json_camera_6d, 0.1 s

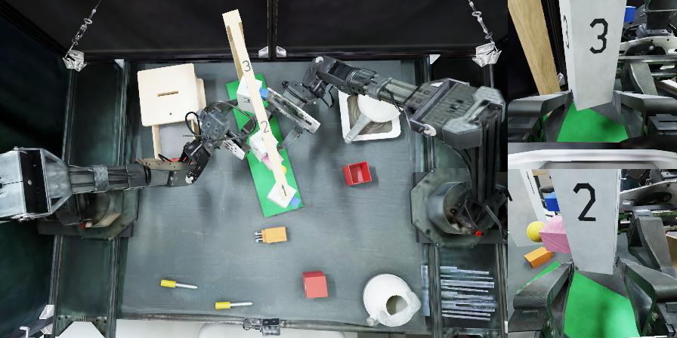R 34 -61 730, -59 80 5, -79 -59 13, 47. L -18 -147 738, 63 -72 30, 77 63 -10, 47. Camera 851, -5 -11 -99
{"right": {"position": [0.034, -0.061, 0.730], "rotation": [-0.133, -0.039, -0.990, -0.795, -0.593, 0.131], "gripper": 0.047}, "left": {"position": [-0.018, -0.147, 0.738], "rotation": [0.115, -0.294, -0.949, 0.771, 0.628, -0.101], "gripper": 0.047}}

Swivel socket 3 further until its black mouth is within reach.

{"right": {"position": [0.034, -0.060, 0.728], "rotation": [-0.127, -0.042, -0.991, -0.794, -0.595, 0.127], "gripper": 0.032}, "left": {"position": [-0.019, -0.150, 0.735], "rotation": [0.102, -0.292, -0.951, 0.777, 0.621, -0.107], "gripper": 0.035}}
